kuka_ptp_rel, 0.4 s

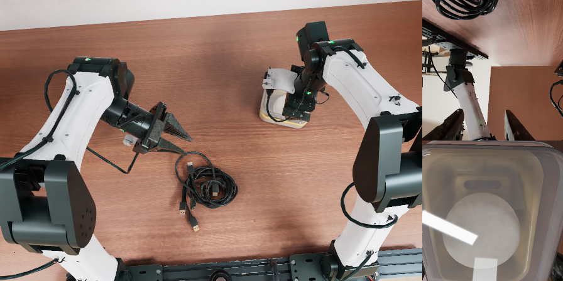R joints 3 118 90 -55 -4 -69, 416 -209 64, 11 6 -99, 95 -30 8, 90. L joints -7 110 87 -91 56 -63, 273 76 181, -34 -79 -51, 93 -37 -4, 28. Camera 72 30 786, 32 -2 -95, -7 -100 0

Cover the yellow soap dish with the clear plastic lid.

R: PTP_REL {A1 0.10, A2 0.64, A3 0.20, A4 -0.07, A5 0.19, A6 -0.01}
R: GRIP(86.4)
L: GRIP(29.1)
